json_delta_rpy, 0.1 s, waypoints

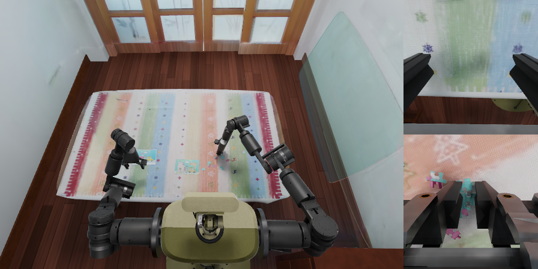R 543 -73 28, 5 11 -99, 91 -42 0, 14. L 392 428 113, -7 0 -100, 1 -100 -1, 78. Camera -114 6 1331, 52 3 -86, 2 -100 -2

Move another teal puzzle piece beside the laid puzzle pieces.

{"right": {"position": {"x": -0.1, "y": -0.2, "z": 3.0}, "rotation": {"roll": 0.0, "pitch": 0.0, "yaw": 0.1}, "grip": 0.16}, "left": {"position": {"x": -1.2, "y": 1.1, "z": -1.4}, "rotation": {"roll": 0.1, "pitch": 0.1, "yaw": 0.0}}}
